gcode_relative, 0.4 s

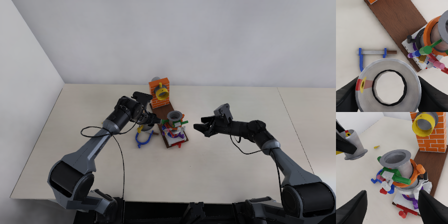R 302 -83 244, 40 80 -44, 72 -57 -39, 60. L 320 150 231, 36 -11 -93, -26 -97 2, 56. Camera -117 41 929, 57 2 -82, 3 -100 0

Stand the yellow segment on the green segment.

T1 G91 G1 X0.0 Y0.0 Z0.0 A0.0 B0.0 C0.0 S60.3
T2 G91 G1 X13.5 Y-35.9 Z39.3 A-3.8 B-4.7 C-14.0 S44.6
